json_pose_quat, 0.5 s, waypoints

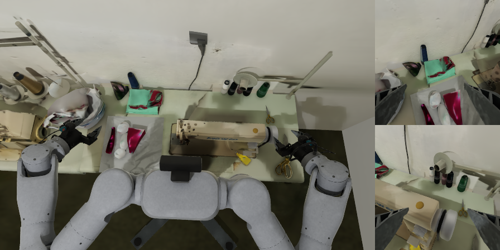R 245 -407 337, 75 29 -60, 36 -93 0, 82. L 256 398 336, 75 -32 -59, -38 -93 2, 83. Camera -17 -23 1211, 31 2 -95, 4 -100 -1
{"right": {"position": [0.245, -0.407, 0.337], "rotation": [0.081, -0.879, -0.162, -0.441], "gripper": 0.082}, "left": {"position": [0.256, 0.398, 0.336], "rotation": [0.096, 0.875, -0.167, 0.445], "gripper": 0.083}}

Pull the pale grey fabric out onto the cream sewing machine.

{"right": {"position": [0.357, -0.287, 0.359], "rotation": [0.105, -0.792, -0.431, -0.421]}}
